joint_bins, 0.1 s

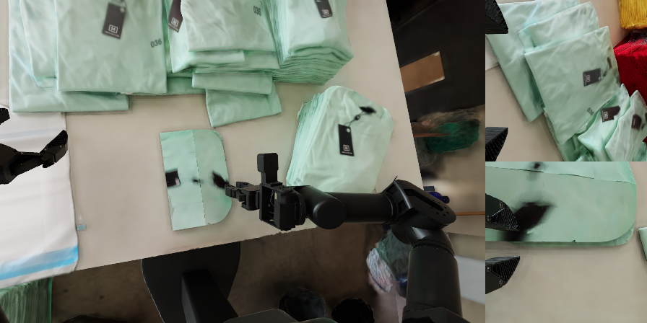R joints -66 -45 96 -128 -130 5 -69, 324 -28 40, 26 21 -94, 11 -98 -18, 32. L joints 5 37 30 -116 14 56 -49, 479 445 149, 76 -32 -56, -37 -93 2, 105. Camera 299 201 758, 14 -34 -93, -5 -94 34

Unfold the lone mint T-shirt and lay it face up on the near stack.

128 128 128 128 129 129 129 0 128 128 128 128 128 128 128 255
